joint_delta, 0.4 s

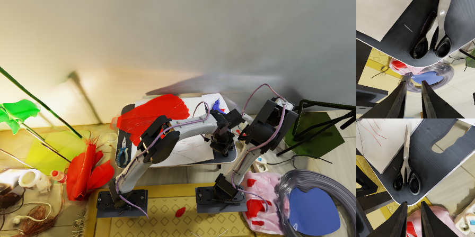R joints -42 114 77 -76 -24 -90, 246 -338 88, 1 55 -84, 68 -62 -40, 16. L joints -63 132 107 -51 15 -111, 189 -256 76, -13 -33 -93, 73 -67 14, 18. Camera -180 -35 902, 56 -1 -83, -4 -100 -2

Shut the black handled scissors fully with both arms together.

R551511487526554544505 L494519512498466527503
